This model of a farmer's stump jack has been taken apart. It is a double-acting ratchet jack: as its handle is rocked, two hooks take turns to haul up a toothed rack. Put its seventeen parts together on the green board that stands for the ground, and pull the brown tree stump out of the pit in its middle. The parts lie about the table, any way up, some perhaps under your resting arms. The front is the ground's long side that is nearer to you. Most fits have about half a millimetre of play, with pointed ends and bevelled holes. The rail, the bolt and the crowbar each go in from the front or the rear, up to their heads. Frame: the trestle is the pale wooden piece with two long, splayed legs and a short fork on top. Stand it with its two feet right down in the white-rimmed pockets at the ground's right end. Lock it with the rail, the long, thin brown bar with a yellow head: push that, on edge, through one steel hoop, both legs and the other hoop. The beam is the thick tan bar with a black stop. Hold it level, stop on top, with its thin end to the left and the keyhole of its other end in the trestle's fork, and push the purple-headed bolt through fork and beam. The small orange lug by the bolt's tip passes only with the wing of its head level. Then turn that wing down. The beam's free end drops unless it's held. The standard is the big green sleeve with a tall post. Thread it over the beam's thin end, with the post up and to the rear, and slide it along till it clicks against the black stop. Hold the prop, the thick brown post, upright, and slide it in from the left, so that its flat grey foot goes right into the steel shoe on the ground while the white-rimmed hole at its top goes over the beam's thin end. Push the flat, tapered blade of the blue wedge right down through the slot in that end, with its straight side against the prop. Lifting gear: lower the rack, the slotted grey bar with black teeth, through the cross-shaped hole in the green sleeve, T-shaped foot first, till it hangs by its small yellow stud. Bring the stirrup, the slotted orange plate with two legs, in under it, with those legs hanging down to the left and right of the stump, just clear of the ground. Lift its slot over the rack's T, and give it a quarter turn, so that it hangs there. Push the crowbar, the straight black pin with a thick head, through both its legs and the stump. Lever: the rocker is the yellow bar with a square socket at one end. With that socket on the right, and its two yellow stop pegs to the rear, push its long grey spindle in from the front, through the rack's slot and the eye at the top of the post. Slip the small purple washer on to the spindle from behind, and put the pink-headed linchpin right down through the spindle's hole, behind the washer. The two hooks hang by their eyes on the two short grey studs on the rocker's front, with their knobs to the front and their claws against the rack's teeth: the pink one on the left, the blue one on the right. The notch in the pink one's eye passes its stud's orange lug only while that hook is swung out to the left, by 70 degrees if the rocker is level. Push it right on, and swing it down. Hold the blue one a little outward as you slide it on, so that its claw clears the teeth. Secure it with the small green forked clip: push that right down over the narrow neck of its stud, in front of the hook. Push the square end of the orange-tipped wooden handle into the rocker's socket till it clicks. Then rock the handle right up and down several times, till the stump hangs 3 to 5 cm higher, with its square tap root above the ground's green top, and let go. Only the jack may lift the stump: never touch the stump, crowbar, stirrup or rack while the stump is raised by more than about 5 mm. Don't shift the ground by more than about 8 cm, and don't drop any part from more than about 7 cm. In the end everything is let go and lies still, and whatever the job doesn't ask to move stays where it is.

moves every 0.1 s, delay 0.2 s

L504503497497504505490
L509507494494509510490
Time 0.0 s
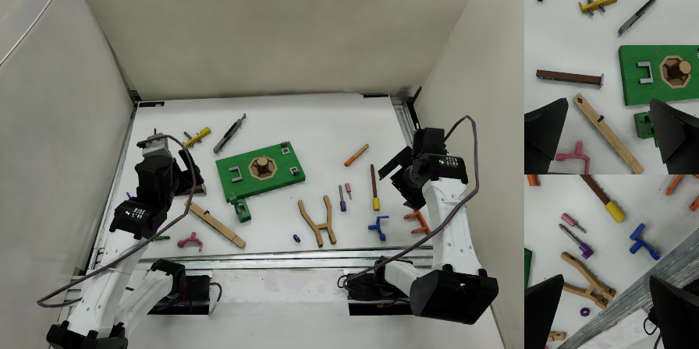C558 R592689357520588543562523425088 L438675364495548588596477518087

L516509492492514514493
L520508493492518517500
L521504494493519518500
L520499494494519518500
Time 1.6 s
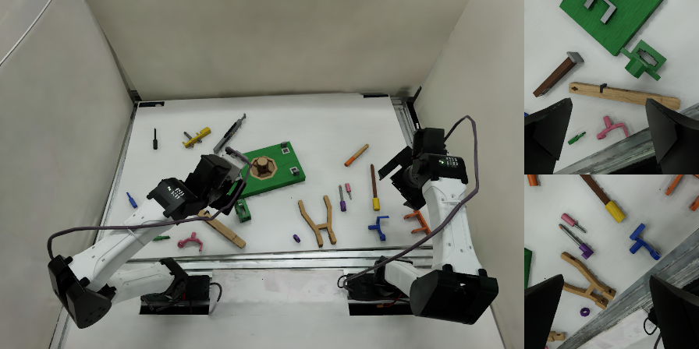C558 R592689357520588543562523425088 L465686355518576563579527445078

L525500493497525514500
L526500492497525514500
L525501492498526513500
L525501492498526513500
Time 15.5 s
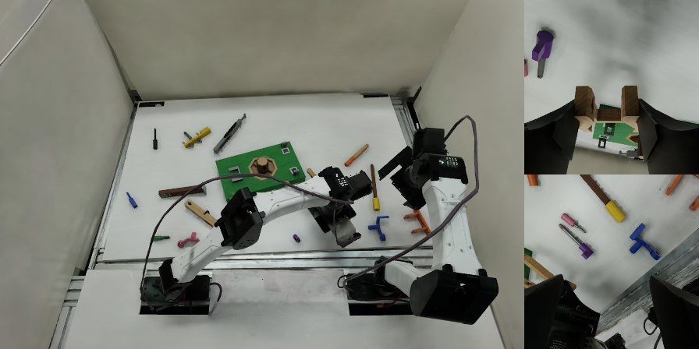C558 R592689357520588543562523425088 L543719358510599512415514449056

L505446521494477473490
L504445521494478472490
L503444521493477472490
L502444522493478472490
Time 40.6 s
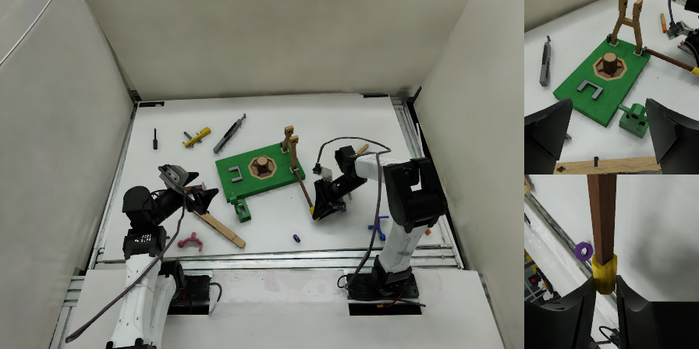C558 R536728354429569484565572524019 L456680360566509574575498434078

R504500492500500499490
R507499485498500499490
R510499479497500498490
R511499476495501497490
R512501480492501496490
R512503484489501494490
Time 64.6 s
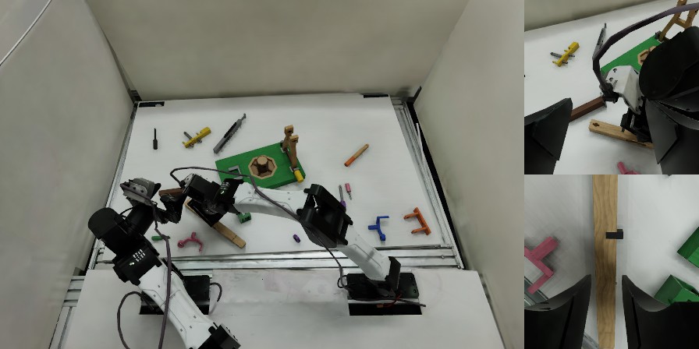C558 R450723354454583532562504578031 L433674351538509592592499462078

R501502499
R500502497
R500502497
R500502496
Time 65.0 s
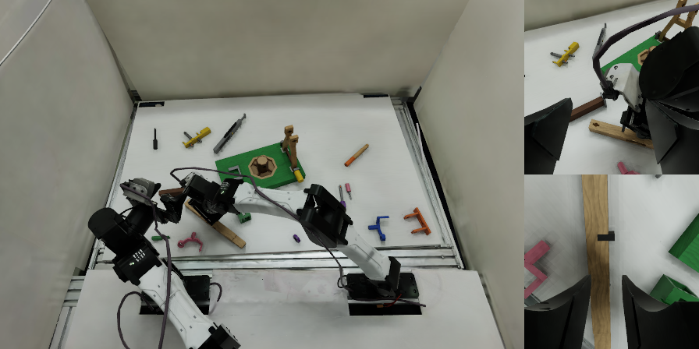C558 R451723355456583534563502577031 L433674351538509592592499462078

R500502496
R500502496
R500502497
R500501497
R500501497499499500515
R500501497499499500515
R500501497499499500512
R500501497
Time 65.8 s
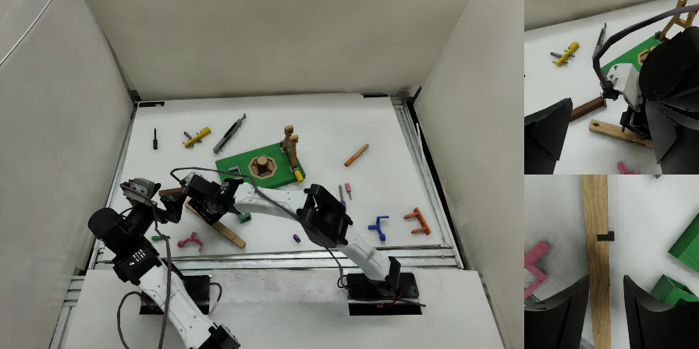C558 R451723355456583534563502577045 L433674351538509592592499462078

R500501497
R500501497
R500501498
R501501498
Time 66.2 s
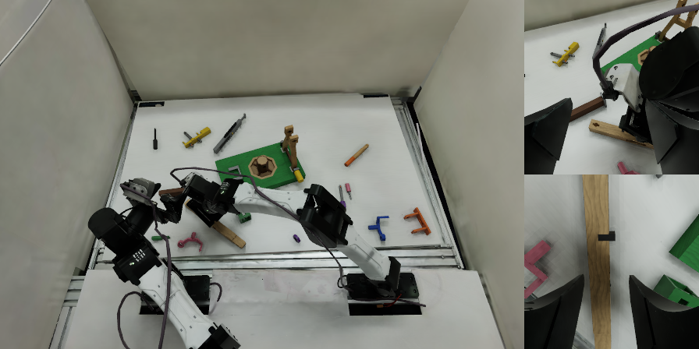C558 R451723355455583534563503578046 L433674351538509592592499462078

hold
hold
hold
hold
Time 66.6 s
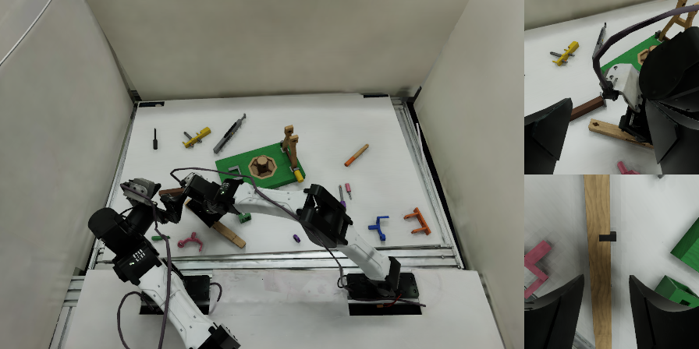C558 R451723355455583533563503578046 L433675351538509592592498462078

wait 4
R506494495499500498500
R511489491
R513482488500500499500
R514475484500500500500
R515478481
R512474490502502505500 L501502499
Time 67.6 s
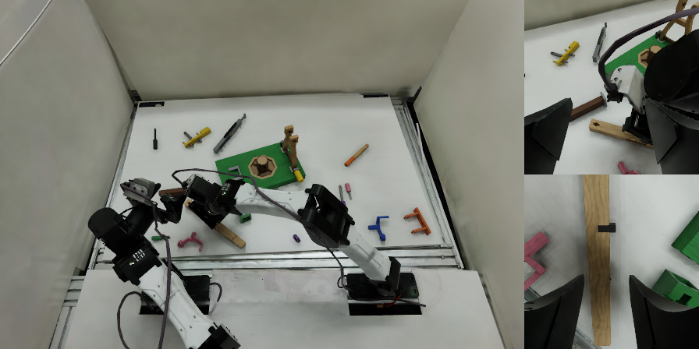C558 R455725350459586530561501579046 L433674352538508592592500462078

R511470502503504508500 L501503499
R501466513504506512500 L501504499
R495470515505506512500 L501504499
R492473515505505512500 L501504499
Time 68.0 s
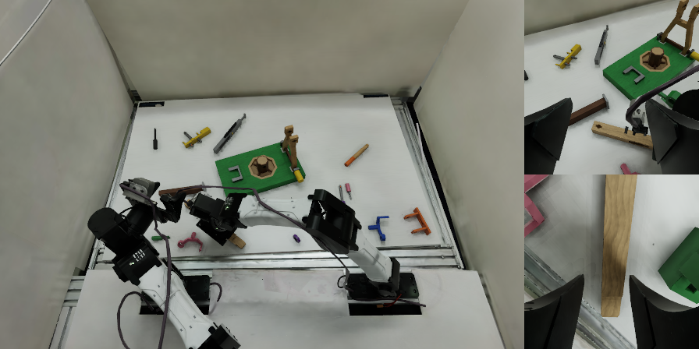C558 R463728341465590526558499582046 L433673352538508592592501462078

R491475515505505511500 L501503499
R491475516505505511500 L501503499
R490473517505505511500 L501502499
R489472518505506512500
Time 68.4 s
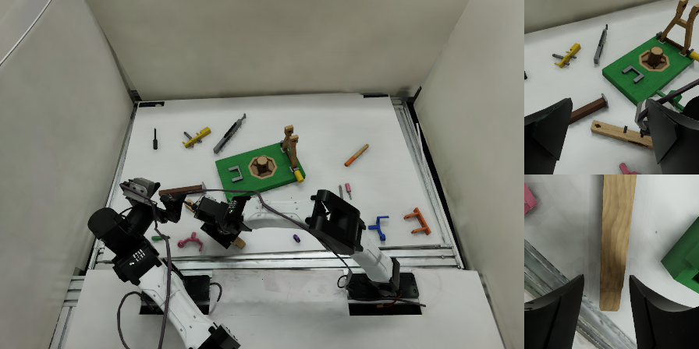C558 R465730339466590526557499582046 L433674352538509592592499462078

R489471518505506512500
R488470518505506512500
R487469519505505512500
R485468520505505512500
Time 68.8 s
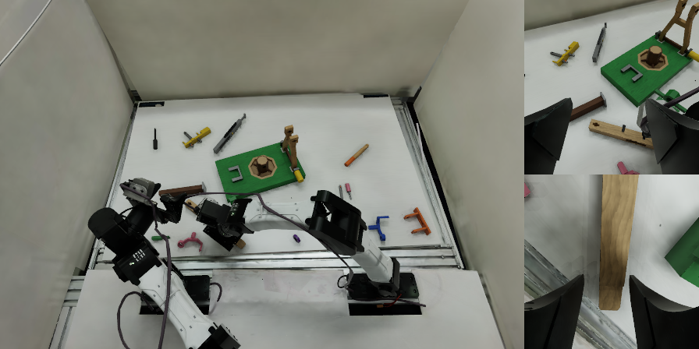C558 R467732338467591525557498582046 L433674351538509592592498462078

R485468521505506512500
R485467521505506512500
R485467521505506512500
R485467521505505512500
R486470520505505511500
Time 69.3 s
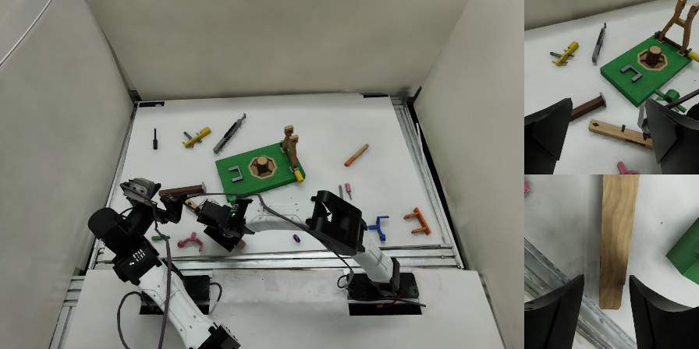C558 R467731338466591525557499582046 L433674351539509592592498461078

R488477517504504509500
R492487514503504505500
R496496509501502502500
R499501504
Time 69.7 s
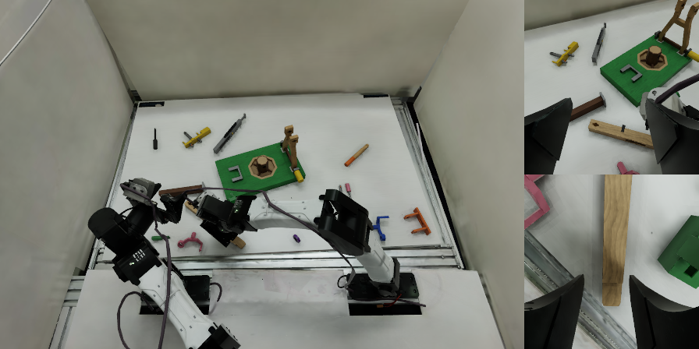C558 R463723341458586530560501580046 L433674351539509592592498461078

R500504499
R501505498
R501505498
R501505498
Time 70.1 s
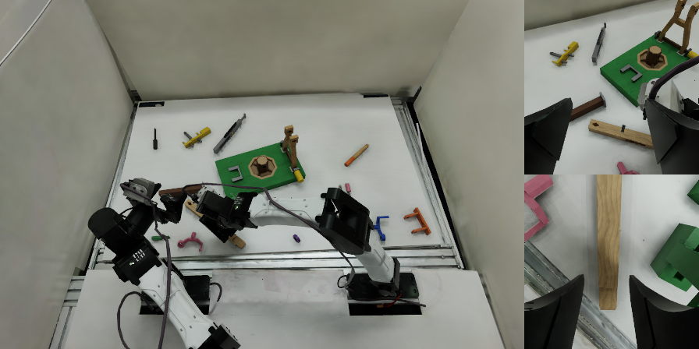C558 R462722342457585531561502579046 L433674351539509592592498461078

R501505498
R501505498
R501505498
R501505498
R501504498
R498512502500500500500
R495518505500501501500
R495519506
R498523505
R501522504
R503522503500501499500
R504523501
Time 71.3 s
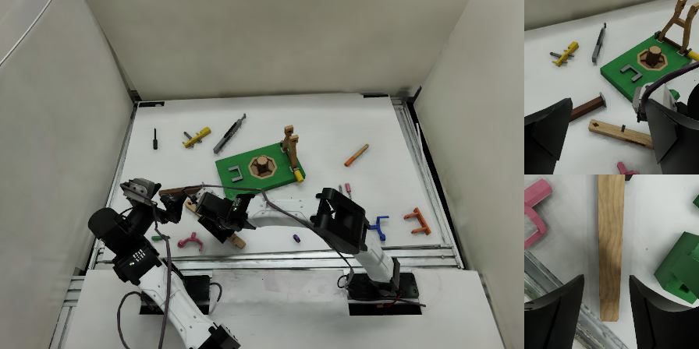C558 R460726344456584532561502579046 L433674351539509592592498461078

R505522501499501497500
R506522501499501497500
R507521501499500497500
R507520501499500497500
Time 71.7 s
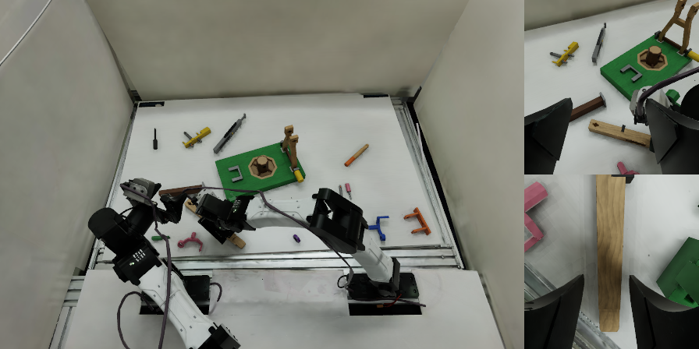C558 R460729344456584532561502579046 L433674351539509592592498461078

R507519500499500497500
R507517500499501497500
R507515500499500497500
R508513500499500497500
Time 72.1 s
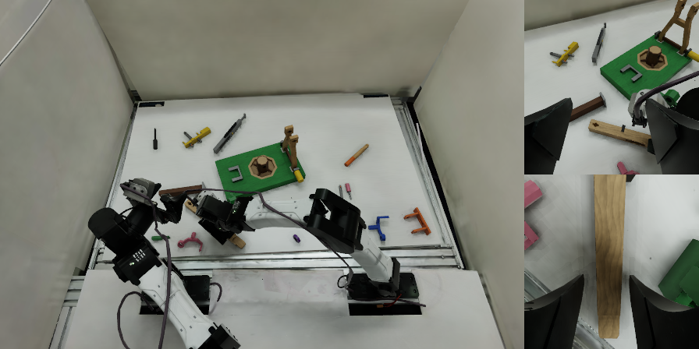C558 R460731344457584532561502579046 L433674351539509592592498461078

R507512500
R507512500
R507511500
R506508500
R503504500
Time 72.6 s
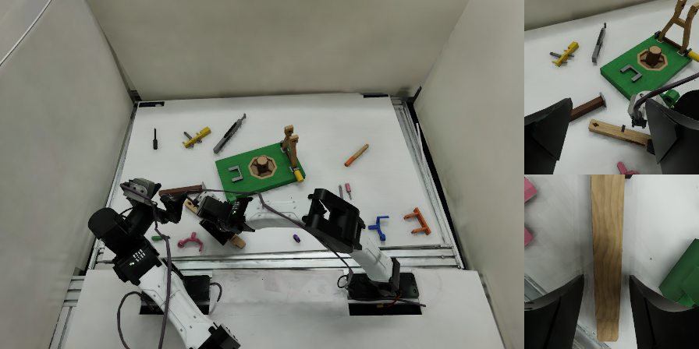C558 R461734344458585531562501579046 L433674351539509592592498461078

hold
hold
R500501499500500500460
R501502499500500499460 L500499500501501500500
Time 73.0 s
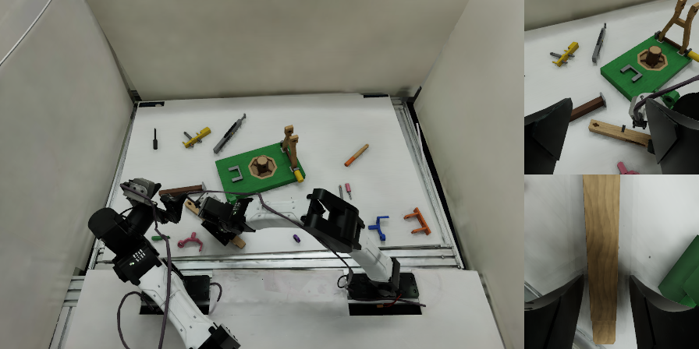C558 R462735344459586531562501579046 L433674351539509592592498461078

R501502498500500499466
R501502498500500499477
R504503497499500498477
R507504497499500496477
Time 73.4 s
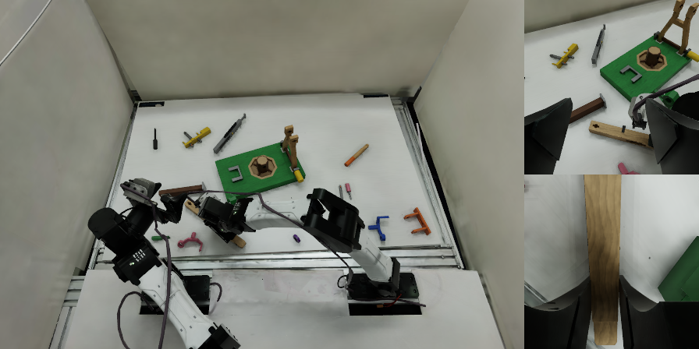C558 R461735344459586531562501579024 L434674351540508591592500460078

R511496495498500495490 L499502500
R515488493497500493490 L499502500
R516473493496501493490 L500502500
R517459492494501493490 L500502500
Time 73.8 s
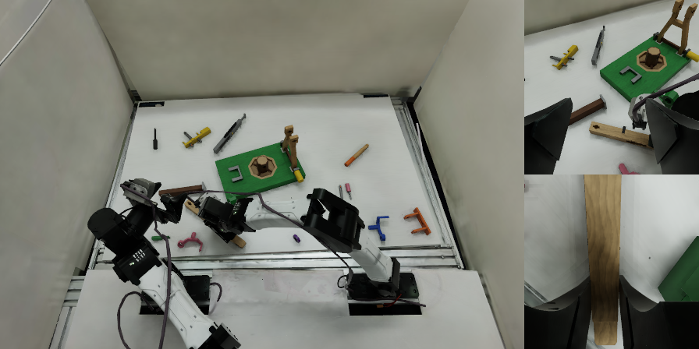C558 R462735344459586531561501579024 L434673351540508591592500460078

R515452493494502494490 L500502500
R513442493493503497490 L500502500
R511434494493504500490 L500502500
R508428494493505503490
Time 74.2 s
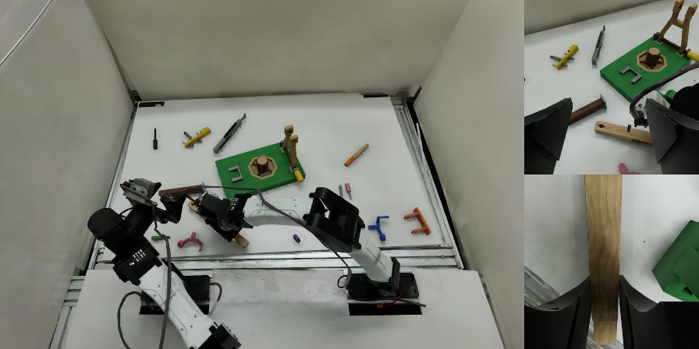C558 R466730343467591526562499579024 L434674351540508591592500460078

R507423496491507505490
R508420496489508507490
R509423496488509507490
R513426497485511507490
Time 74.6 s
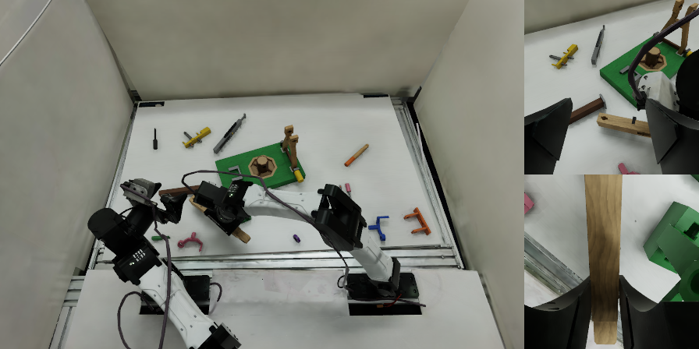C558 R467717343468593521565505576024 L434674351540508591592499460078

R516427496482513507490
R514440494485511506490
R516450494482512506490
R517460492480512504490
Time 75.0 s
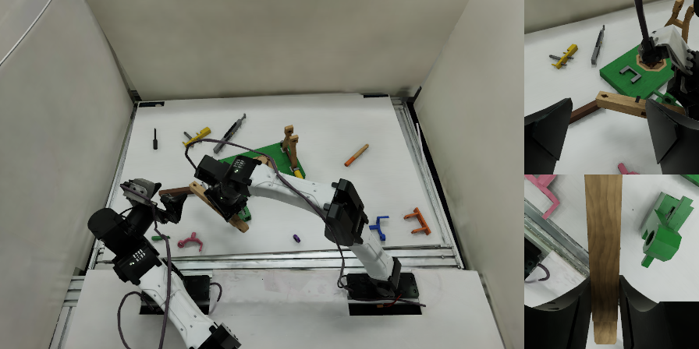C558 R468700347463592513572519567024 L434674351540508591592499460078

R518462493476514505490
R515463495476515506490
R516471495474516505490
R515477493473515504490
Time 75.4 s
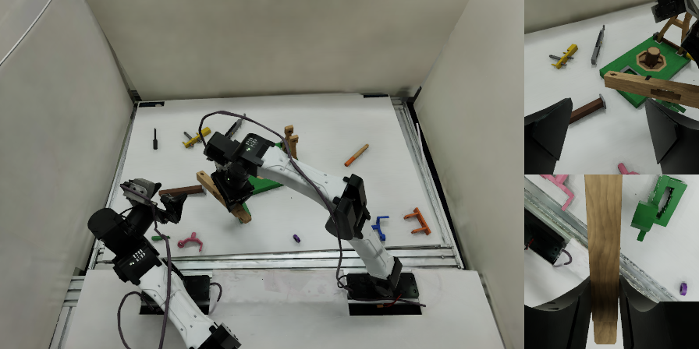C558 R473691349460592503578533553024 L434674351540508591592499460078

R513478491473515505490
R511478491473515506490
R511477492473515506490
R512478492473515506490
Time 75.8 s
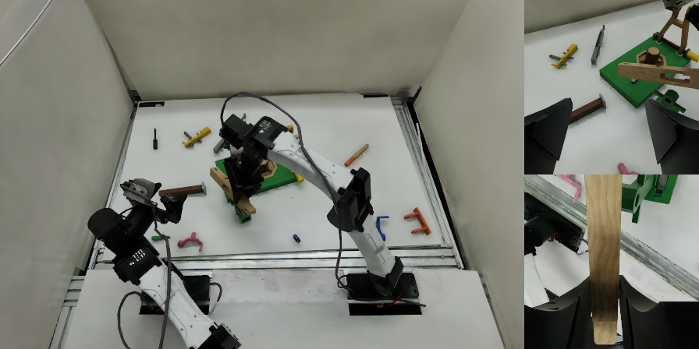C558 R478688352457589490584544531024 L434674351540508591592499460078

R513477491473515506490
R513476491473515507490
R512471492474515508490
R511465493475515511490
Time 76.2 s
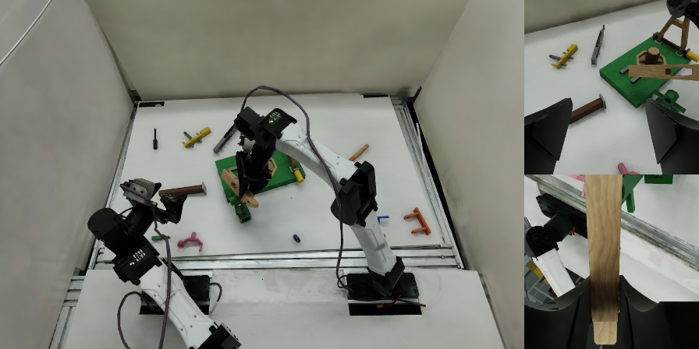C558 R483691354454585476587549506024 L434674351540508591592499460078

R510459495477515513490
R510458496477516513490
R509457498477515513490 L492502502499494501500
R509459499477515513490 L484504505498489501500
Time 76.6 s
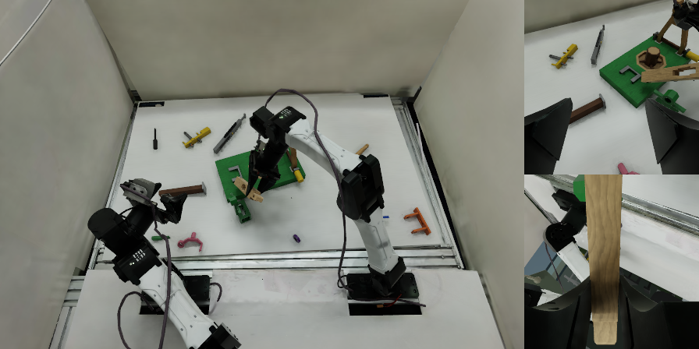C558 R488691356446577466584550480024 L434674351540508591592499460078

R509460500476515513490 L496500510497492504500
R510460500476515513490 L512496515495498506500
R511458502476515514490 L528492515496505507500
R511456503476515515490 L528486515497506508500
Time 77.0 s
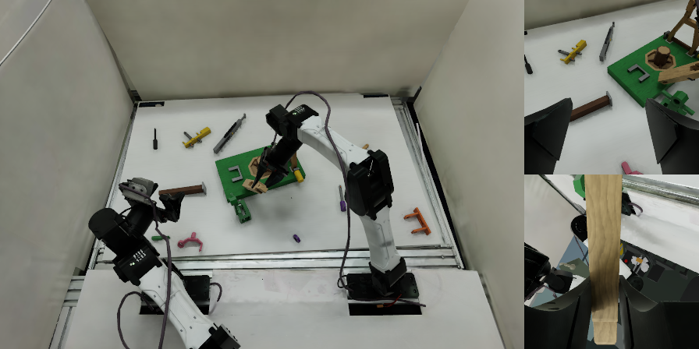C558 R492690359437566460577547456024 L435676353537511592593500462078

R512455505476515515490 L520484516498502508500
R513455506476515516490 L519483517499502508500
R514455508476514515490 L523484516501504509500
R515456509477514515490 L525485515502505509500
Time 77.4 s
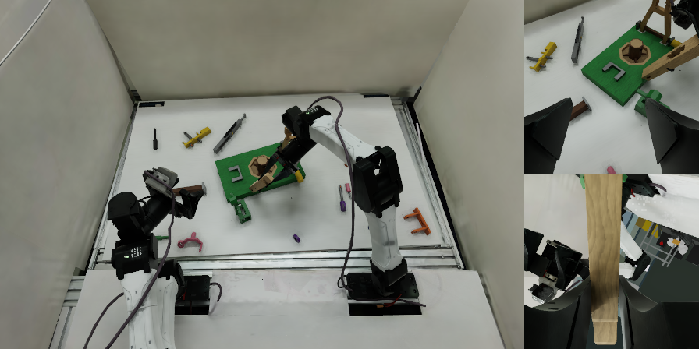C558 R497688363426553459565540435024 L447674355550520584586502448078

R514458507480512514490 L526484515504505510500
R513463504482510512490 L527480516505506510500
R507464499488506511490 L532478517508507510500
R503464495493504510490 L536478518509508510500
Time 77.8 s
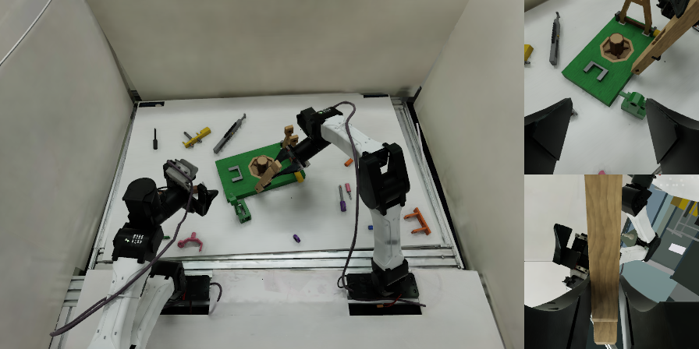C558 R502686368418541461552530420024 L458676357558529576578504438078

R500465493495502509490 L540478517510510510500
R500466492496501508490 L529476516511506507500
R499466492497501507490 L529476518512506507500
R499466492497501507490 L533477517513507507500
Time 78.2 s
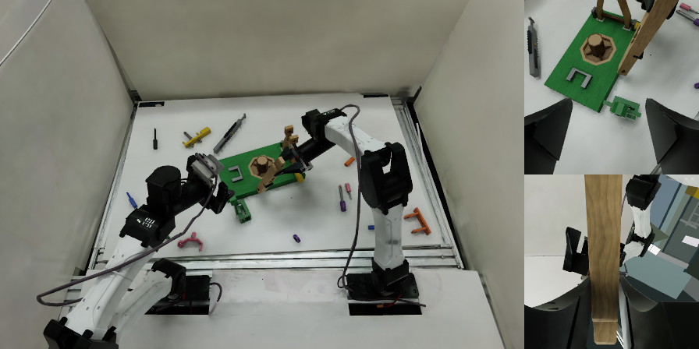C558 R503686369416538462550528418024 L471677359565538566568510428078

R499469493498501507490 L542478518513510508500
R500476494498500506490 L536479516512509505500
R500488497497500503490 L535480517512508504500
R499498500497500501490 L534478516513507502500
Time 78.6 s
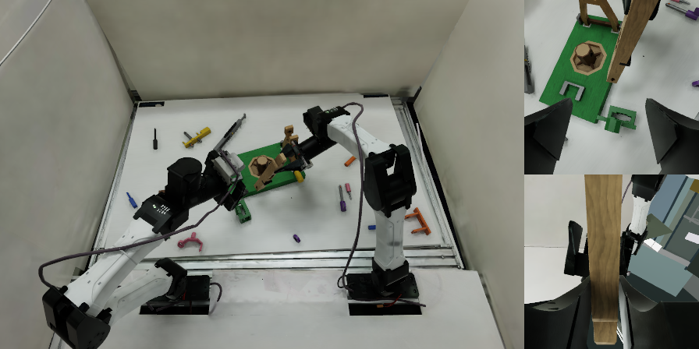C558 R503678367413533463547532418024 L482679361568544559559516421078

R499502502 L538472515514508501500
R499503502 L538473514513508500500
R499504503 L528475514512506499500
R499505502 L521478514511504498500
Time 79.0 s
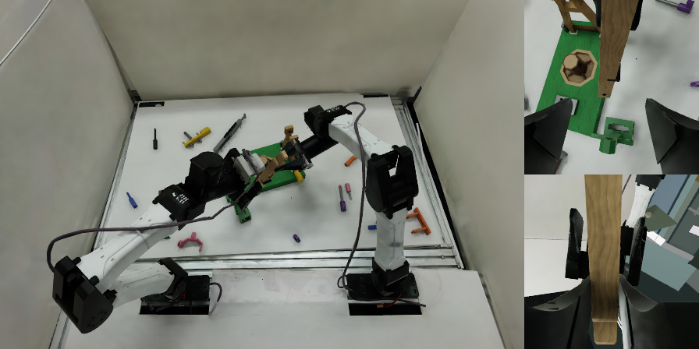C558 R503676367413531462546530417024 L491681362570547554551521416078

R499505502 L517481513510502498500
R500505502 L515483512509502498500
R500505502 L515483512509502498500
R500505502 L514483512509502498500
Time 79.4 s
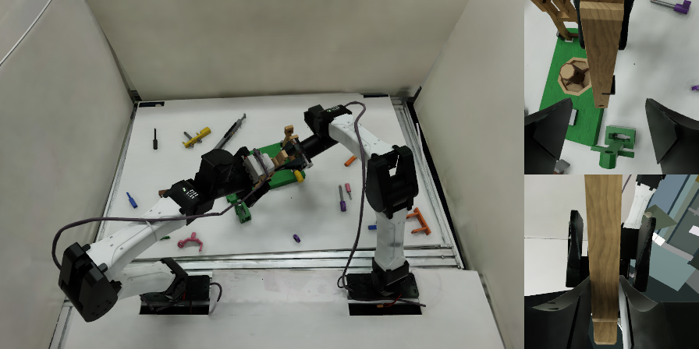C558 R503676367413531463546530417024 L494683364570548553548523415078

R499505501 L514482512509502497500
R499504501 L514483511509502497500
R500502500 L513482511508501497500
L512481510508501497500
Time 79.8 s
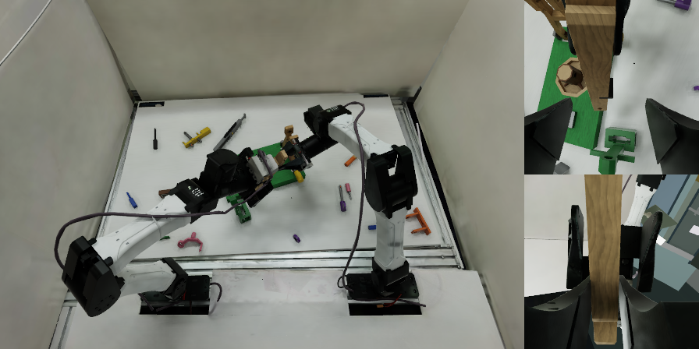C558 R503677367413531462546529416024 L495685365569550552547523415078

L510480509508501497500
L510478509509501496500
L509477509509501496500
L509477509509501496500
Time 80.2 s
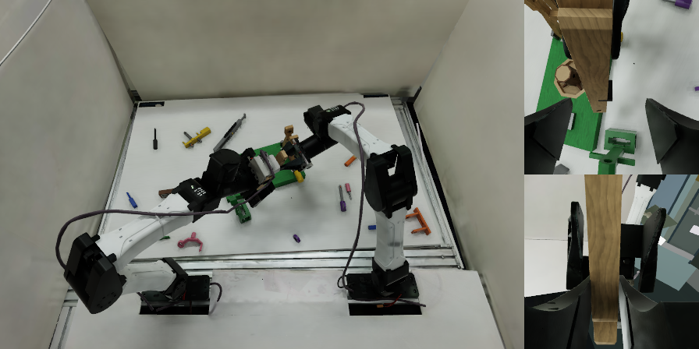C558 R503677367413531462546529416024 L496686365569550552547523415078

L508479507507501497500
L506484506505501497500
L503493503503500499500
hold
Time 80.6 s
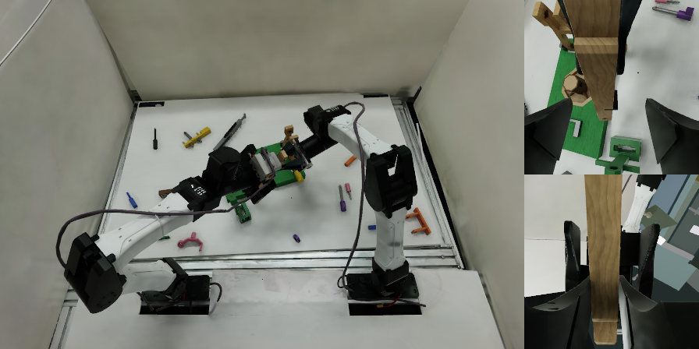C558 R503677367413531462546529416024 L499680367572544554547528416078

L499504499
L499505499
L499505499
L499505499
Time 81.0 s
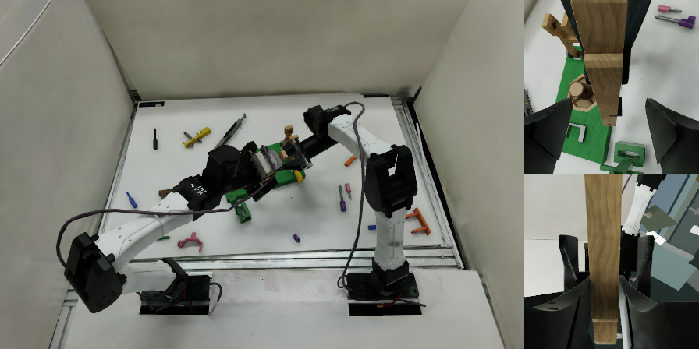C558 R503677367413531462546529416024 L499679368572543555547529417078

L499504498
L499503498
L499503498
L499503499
L499503499
L501506504499500500489
L503509510500500500489
L503509510500500500491
L504510509
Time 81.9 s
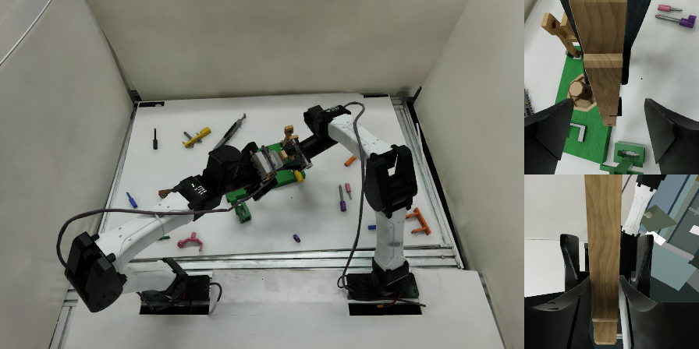C558 R503677367413531462547529417024 L499680368571544555547529416068

L503509508
L502509508501500499500
L502509508
L501506507
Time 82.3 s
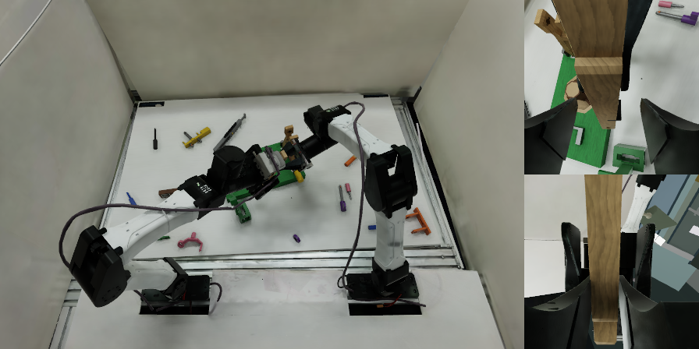C558 R503677367413531462547529417024 L501684370571545554546528416067

L501506507
L501507507500500500500
L501509507
L500507506
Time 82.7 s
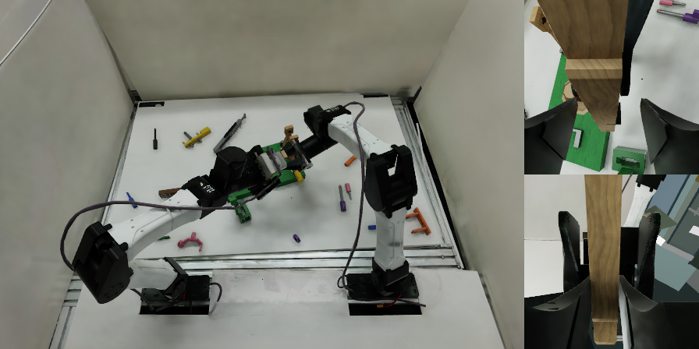C558 R503677367413531462547529417024 L501686371571545554546528416067

L499502505
L498499504
L498500503
L498500503
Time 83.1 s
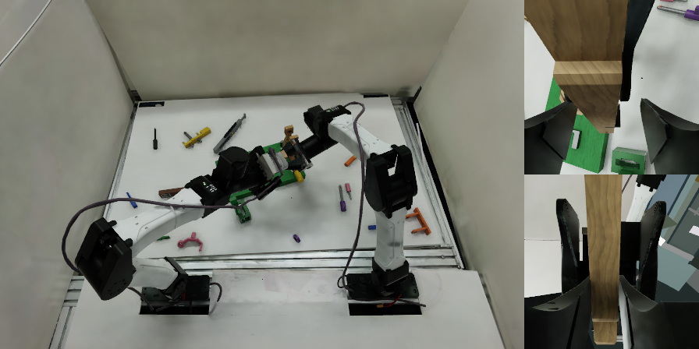C558 R503677367413531462547529417024 L502688371570546554546528416067

L498500503
L499499503
hold
hold
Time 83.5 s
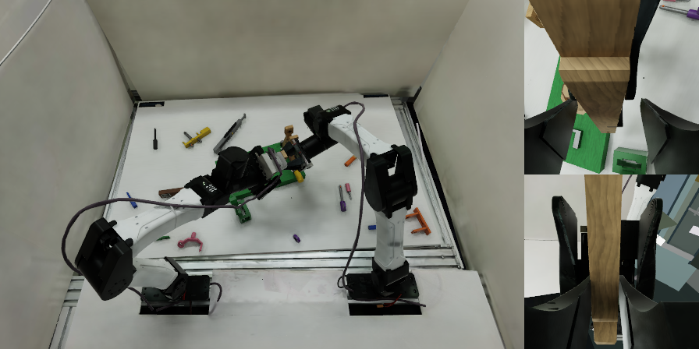C558 R503677367413531462547529417024 L501688372570546555547528416067

hold
hold
hold
hold
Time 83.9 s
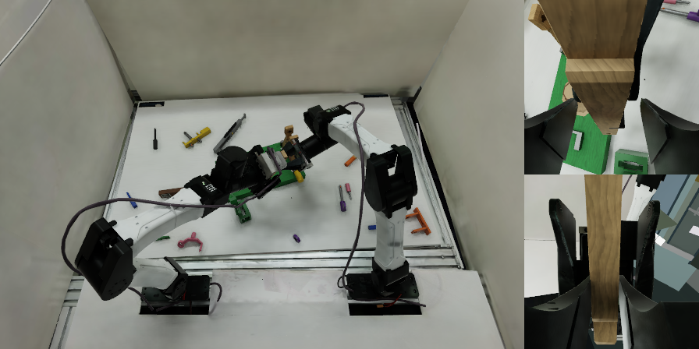C558 R503677367413531462547529417024 L501687372571545554546528416067

L500501500500500500460
L500501500500500500460
L499501500500500500460
L499501500500500500471
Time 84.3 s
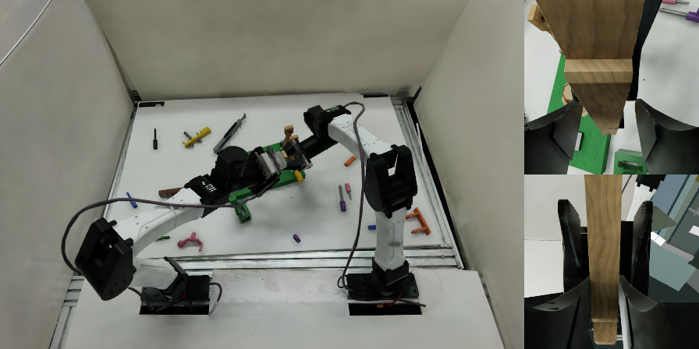C558 R503677367413531462547529417024 L501687372571545554546528416029

L499501500500499500476
L500501500500500500477
L500500500500500500477
L500500500500500501477
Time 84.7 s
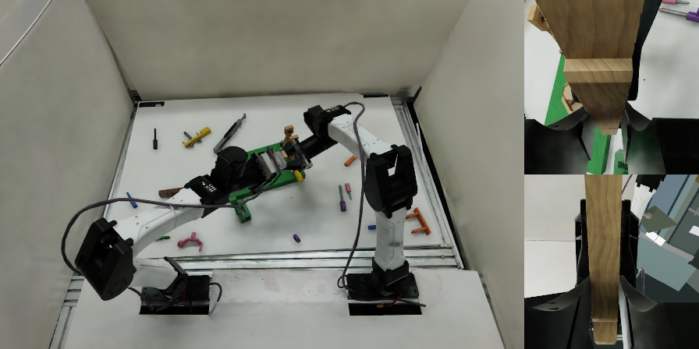C558 R503677367413531462547529417024 L501688372571545554546528416024

hold
L499500500
L499500500
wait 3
R500501500500500500523 L499502499
R500502499500500500523 L499502499499500500490
R501501497500499500522 L499502499
R502501495
R507503500
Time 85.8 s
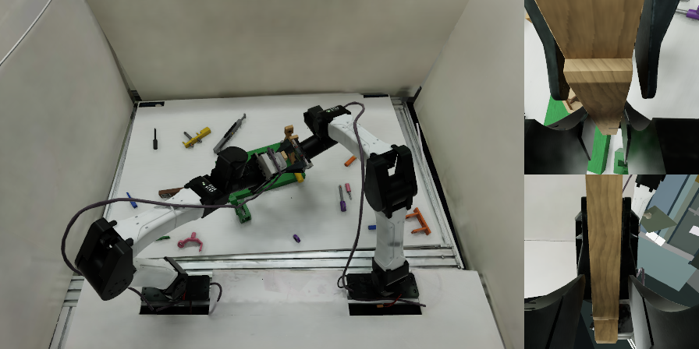C558 R503677367413531462547529416046 L501688372571546554546528416024

R512506505
R516509509
R518512514
R521517518502499499500 L501498500
